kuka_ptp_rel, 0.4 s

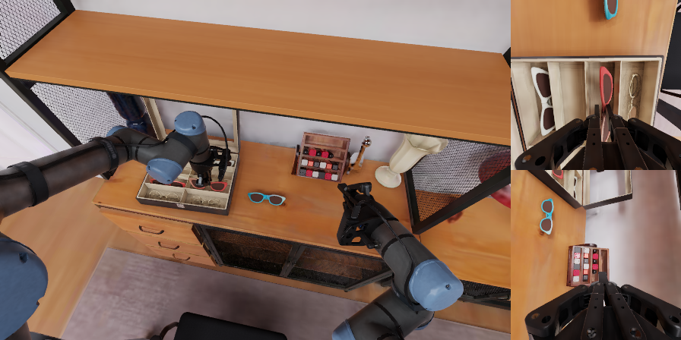R joints -50 -98 -132 24 77 -74, 574 -246 265, 81 39 -44, 47 3 88, 0. L joints -104 -124 -86 -60 90 72, 624 182 70, 0 0 -100, -100 -5 0, 12. Camera 217 -73 855, 52 10 -85, 19 -98 0

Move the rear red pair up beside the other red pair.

R: GRIP(0.2)
L: PTP_REL {A1 0.00, A2 -0.47, A3 -0.34, A4 0.81, A5 0.00, A6 0.00}
L: GRIP(0.0)
